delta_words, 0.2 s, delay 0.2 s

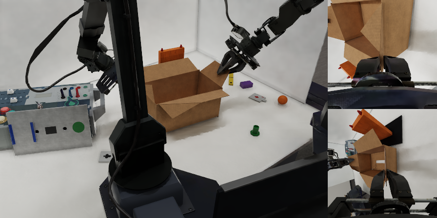R 197 436 872, -68 73 2, 71 65 29, 3. L -85 435 788, 52 70 49, -68 69 -26, 2. Camera 586, 0 56 83, 100 0 0

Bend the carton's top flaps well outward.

R left 2 up 1 near 5 tipaway 0 open 20 L left 3 down 3 near 1 tipaway 0 close 2
